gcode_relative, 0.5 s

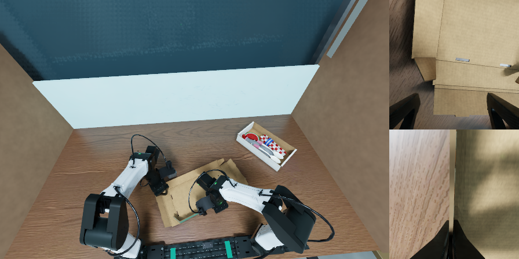R 180 -93 29, 4 0 -100, 94 35 3, 2. L 257 160 93, -10 -20 -97, -85 -49 19, 68. Camera -45 9 872, 65 -4 -76, -8 -100 -2

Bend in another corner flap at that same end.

T1 G91 G1 X0.0 Y0.0 Z0.0 A0.0 B0.0 C0.0 S0.0
T2 G91 G1 X2.9 Y36.4 Z-2.7 A-12.2 B-6.7 C-7.5 S91.9
